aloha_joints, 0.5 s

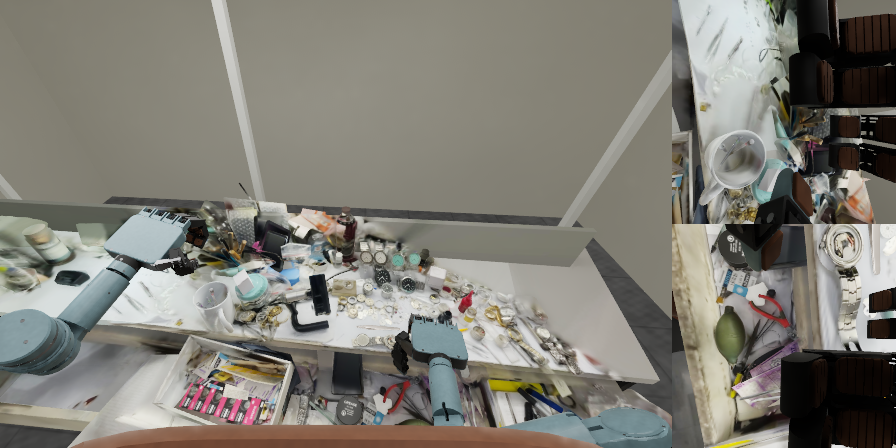R joints 130 -84 -18 84 -26 -100 -66, 383 -183 17, -22 15 -96, -75 60 26, 101, tips -76 -56 119, -105 -172 114, -80 -182 111, -14 -81 61, 5 -92 52. L joints -160 -38 8 117 43 -59 78, 508 330 251, 25 3 -97, 96 11 25, 35, tips -72 78 104, -74 121 110, -52 134 111, -12 83 62, 8 92 53. Torso joints 247. Base. Camera 57 0 698, 78 1 -63, 1 -100 -1
[-2.788, -0.666, 0.131, 2.042, 0.754, -1.033, 1.367, 0.24, -0.072, 0.078, 0.104, -0.074, 0.121, 0.110, -0.052, 0.134, 0.111, -0.012, 0.083, 0.062, 0.008, 0.092, 0.053, 2.265, -1.461, -0.320, 1.461, -0.448, -1.754, -1.149, 0.70, -0.076, -0.056, 0.119, -0.105, -0.172, 0.114, -0.080, -0.182, 0.111, -0.014, -0.081, 0.061, 0.005, -0.092, 0.052, 0.247, 0.000, 0.000, 0.000]

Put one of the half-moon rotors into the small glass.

[-2.788, -0.666, 0.131, 2.042, 0.754, -1.033, 1.367, 0.25, -0.072, 0.079, 0.103, -0.074, 0.120, 0.110, -0.052, 0.134, 0.110, -0.012, 0.083, 0.062, 0.008, 0.092, 0.053, 2.256, -1.368, -0.320, 1.545, -0.486, -1.752, -1.144, 0.70, -0.076, -0.056, 0.119, -0.105, -0.172, 0.114, -0.080, -0.183, 0.111, -0.014, -0.081, 0.062, 0.005, -0.092, 0.053, 0.247, 0.000, 0.000, 0.000]
